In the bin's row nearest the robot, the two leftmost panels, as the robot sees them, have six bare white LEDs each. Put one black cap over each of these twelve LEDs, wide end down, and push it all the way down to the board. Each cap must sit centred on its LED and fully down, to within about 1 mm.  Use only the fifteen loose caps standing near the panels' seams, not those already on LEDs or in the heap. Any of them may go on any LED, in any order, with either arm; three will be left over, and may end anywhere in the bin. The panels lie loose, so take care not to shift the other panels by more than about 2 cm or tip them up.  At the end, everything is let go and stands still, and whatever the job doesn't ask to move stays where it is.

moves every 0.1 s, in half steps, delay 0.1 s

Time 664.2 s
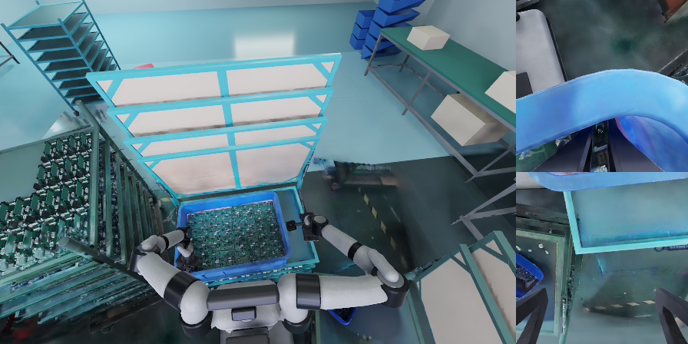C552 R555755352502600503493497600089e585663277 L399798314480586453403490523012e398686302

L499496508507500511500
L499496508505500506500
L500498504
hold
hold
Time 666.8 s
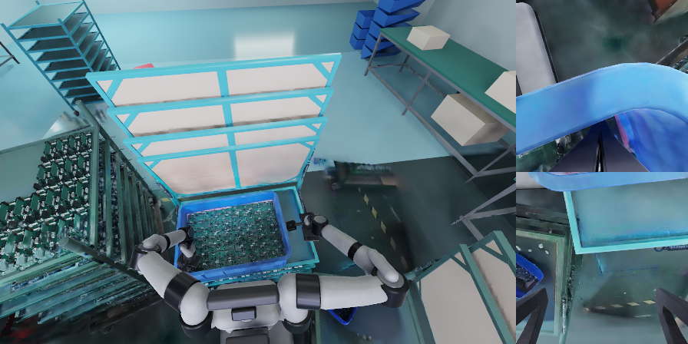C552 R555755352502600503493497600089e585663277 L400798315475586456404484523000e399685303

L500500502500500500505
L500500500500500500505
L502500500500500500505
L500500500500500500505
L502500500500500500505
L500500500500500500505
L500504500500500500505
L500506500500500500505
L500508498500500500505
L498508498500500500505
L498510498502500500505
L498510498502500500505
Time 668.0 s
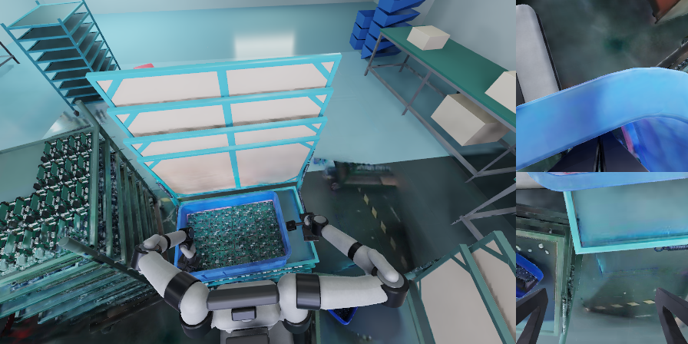C552 R555755352502600503493497600089e585663277 L400799314475586455404484523000e399686303

L498512496502500500505
L498514496502500500505
L500500500500500500505
L500500500500500500505
L500502498500500500505
L500502500500500500505
L500504498500500500505
L500506496500500500505
L502508494500500500505
L502510494500500500505
L501510494500500500505
L501512492500500500505
L503510492500500500505
L501510492500500500505
L501510494500500500505
L501510494500500500505
L501510494500500500505
L501510492500500500505
L501510492500500500505
L501510494500500500505
L500504498500500500511
L500496502500500500511
L500496502500500500507
L496496502
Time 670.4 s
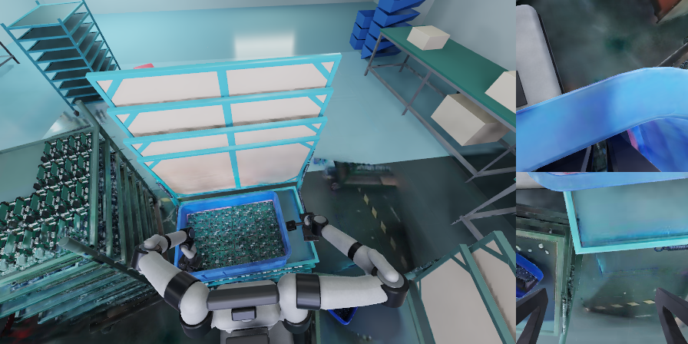C552 R555755352502600503493497600089e585663277 L401799313476586455404485523009e399686303

L496498502
L496498502
L496498502
L496498502
L498486502
L498474502
L499474510502496498500
L500484518504494496500
L506494543507492493500
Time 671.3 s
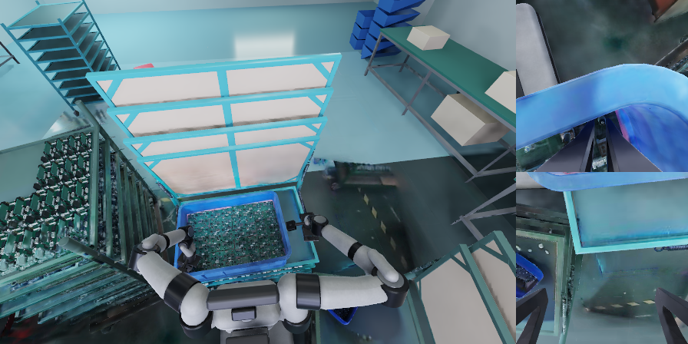C552 R555755352502600503493497600089e585663277 L400796315475586456404484523010e399684303

L510496567509490489500
L509500565509492491500
L516504553505494490500
L515504557505494490500
L514502569507492491500
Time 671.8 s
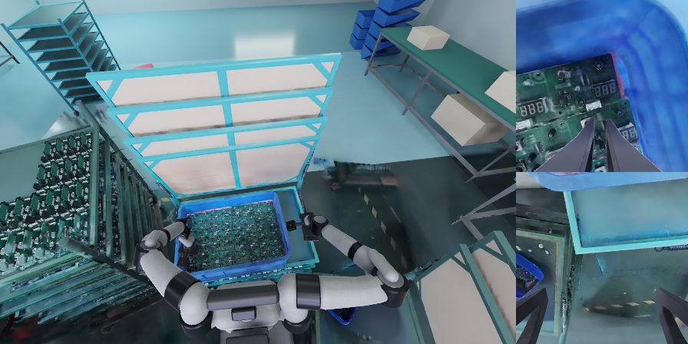C552 R555755352502600503493497600089e585663277 L401795330484591461402489515010e401686306

L518502572507492491500
L516506568505492490500
L517506564505494490500
L513506535502496494500
L514512529502496494500
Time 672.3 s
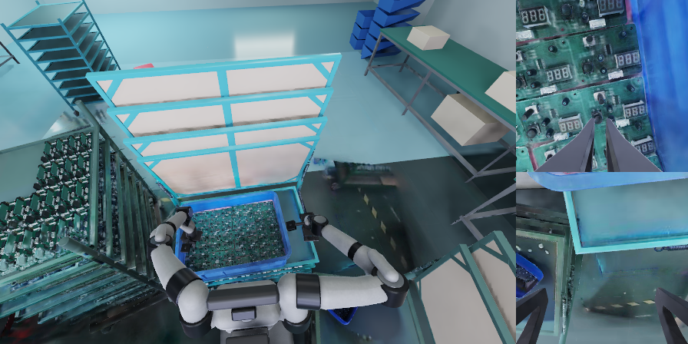C552 R555755352502600503493497600089e585663277 L403795348492594467400494507010e406692313

L513514533505494492500
L511516535505494492500
L514514529503496492500
L511512517501498494500
L511514507
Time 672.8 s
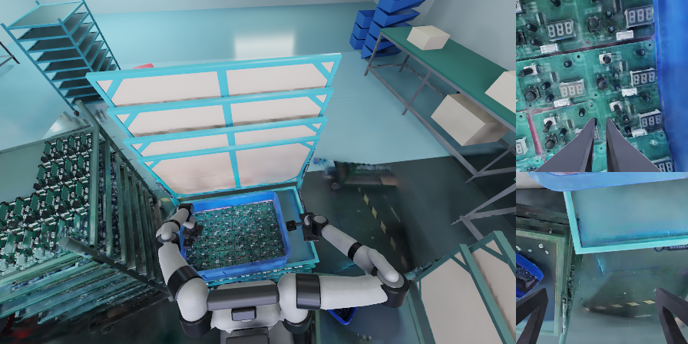C552 R555755352502600503493497600089e585663277 L404797356497596471400498503010e410696316

L508516501500498496500
L508518501
L506516501e511512507
L506516504
L508514505
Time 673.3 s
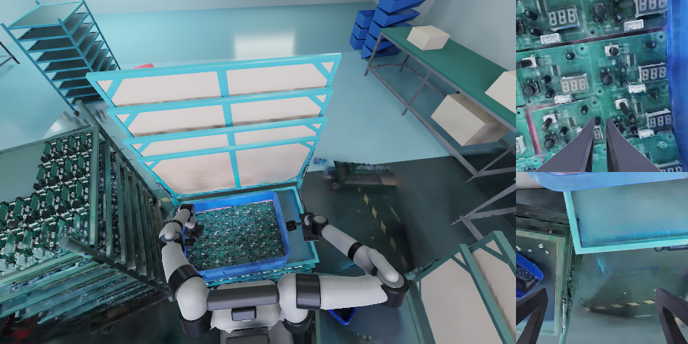C552 R555755352502600503493497600089e585663277 L405800357499596471400500502010e412699318

L506514501
L506514499
L506508501
L506504501
L506504502
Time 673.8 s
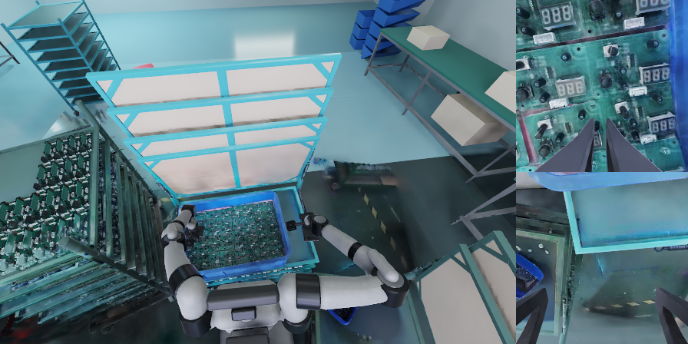C552 R555755352502600503493497600089e585663277 L404802357498595470400499503010e414701319

L506504501
L506504501
L504502500
hold
hold
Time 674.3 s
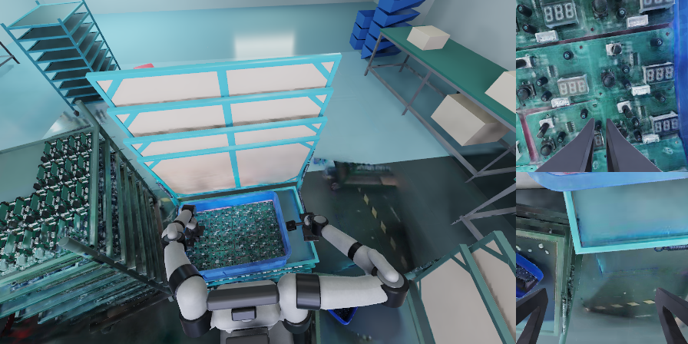C552 R555755352502600503493497600089e585663277 L405802357499596471400500502010e414701319

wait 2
L502502500
L504504500
L502508500
L500508502
L498508500
L500510500
L500506500
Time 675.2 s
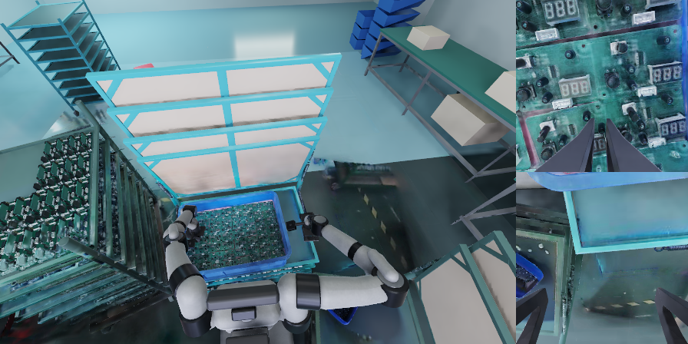C552 R555755352502600503493497600089e585663277 L406804358499596471400500503010e415702319

Le492504497
Le490502495
L494500498
L491502493
L495500494
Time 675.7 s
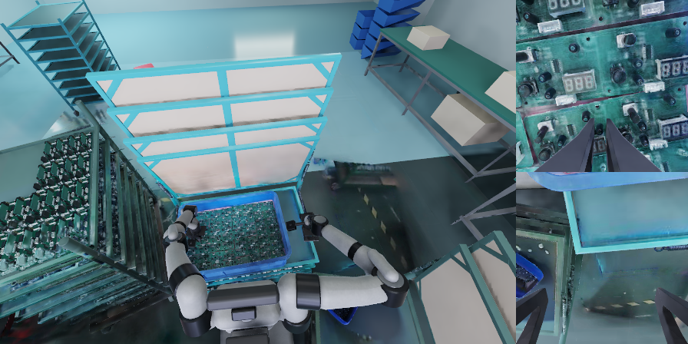C552 R555755352502600503493497600089e585663277 L407805359500596472400501503010e414703319

L496498498
L496498500
hold
hold
hold
L500500500500500500495
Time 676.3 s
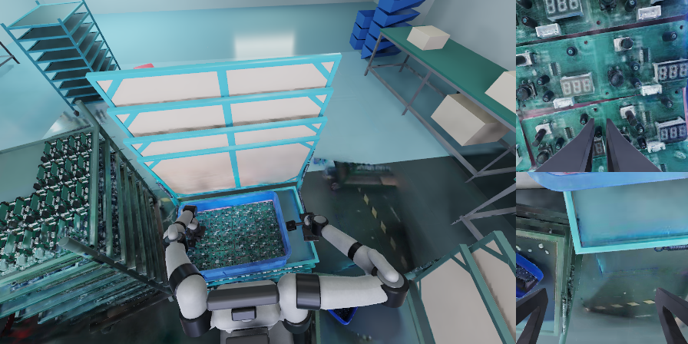C552 R555755352502600503493497600089e585663277 L406804358500596471400501503010e414703319

L500500500500500500495
hold
hold
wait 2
L500488498500500500506
L500476498
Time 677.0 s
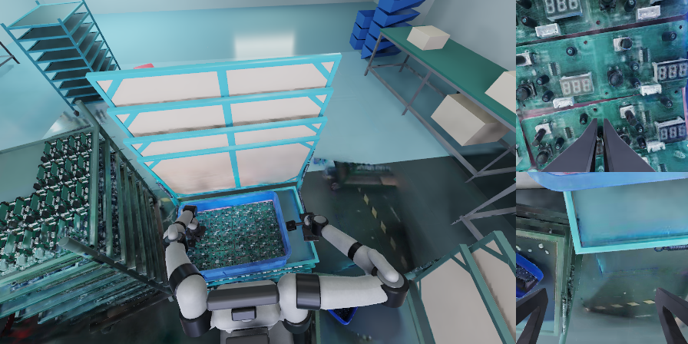C552 R555755352502600503493497600089e585663277 L406804358500596471400501502005e414702319

L500462496500504500500
L501454492502510500500
L511466467500518500500
L518480447500524502500
L513490461502516502500
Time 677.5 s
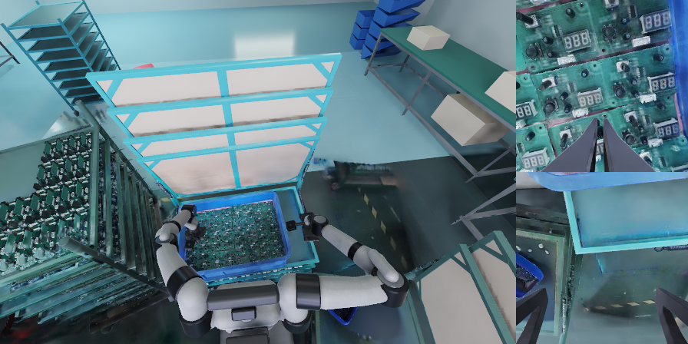C552 R555755352502600503493497600089e585663277 L409797352498595470401502512005e408695315

L515492461502514500500
L516492453502518500500
L522494448500518500500
L522496448500518500500
L523492446500520500500
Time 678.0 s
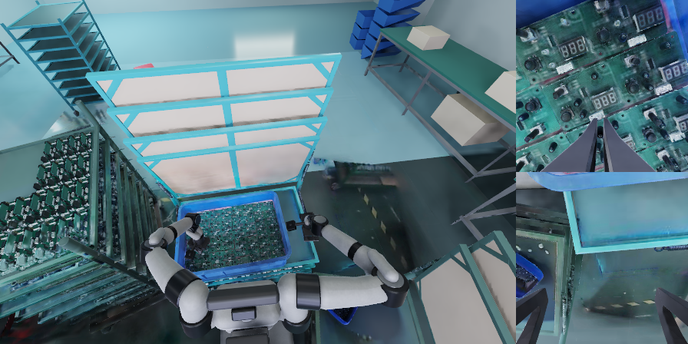C552 R555755352502600503493497600089e585663277 L414797339493595469404502528005e402689308

L522492450500518500500
L518496457502516500500
L515496465502514498500
L513496469500512500500
L508496477502510500500
